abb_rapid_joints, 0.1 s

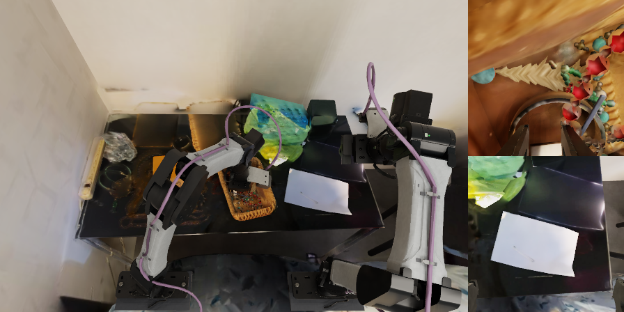R joints -14 75 92 -78 -6 -12, 280 -299 307, 48 -2 -88, 0 -100 2, 90. L joints -37 121 86 -53 7 58, 307 -10 31, -4 -12 -99, -99 10 3, 21. Camera -89 30 893, 52 -1 -86, 0 -100 1
T_ROB_R: MoveAbsJ [-13.6,75.2,91.7,-78.5,-5.5,-12.2], vmax, fine, tool0;
T_ROB_R: g_MoveTo 89.6;
T_ROB_L: MoveAbsJ [-37.3,121.0,86.2,-52.9,6.8,58.3], vmax, fine, tool0;
T_ROB_L: g_MoveTo 21.0;

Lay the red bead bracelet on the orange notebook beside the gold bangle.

T_ROB_L: MoveAbsJ [-40.5,116.9,85.9,-56.0,6.7,61.2], vmax, fine, tool0;
T_ROB_L: g_MoveTo 22.0;
